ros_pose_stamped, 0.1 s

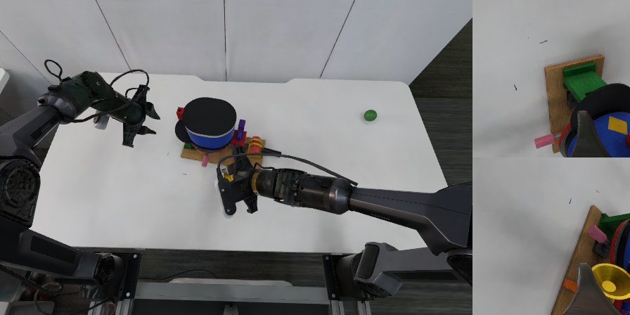R 217 12 182, 38 53 -76, 78 25 57, 32. L 376 233 188, 24 -29 -93, 93 -21 31, 37. Camera -12 3 765, 44 -2 -90, 0 -100 2
right_pose: {position: {x: 0.2170, y: 0.0122, z: 0.1820}, orientation: {x: 0.503, y: 0.792, z: 0.345, w: 0.020}}
right_gripper: {position: 0.0319}
left_pose: {position: {x: 0.3761, y: 0.2328, z: 0.1882}, orientation: {x: 0.778, y: 0.599, z: 0.010, w: 0.192}}
left_gripper: {position: 0.0372}

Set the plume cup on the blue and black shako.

right_pose: {position: {x: 0.2354, y: 0.0383, z: 0.2109}, orientation: {x: 0.534, y: 0.746, z: 0.399, w: -0.010}}
right_gripper: {position: 0.0000}
left_pose: {position: {x: 0.3677, y: 0.2287, z: 0.1811}, orientation: {x: 0.732, y: 0.648, z: -0.037, w: 0.205}}
left_gripper: {position: 0.0367}
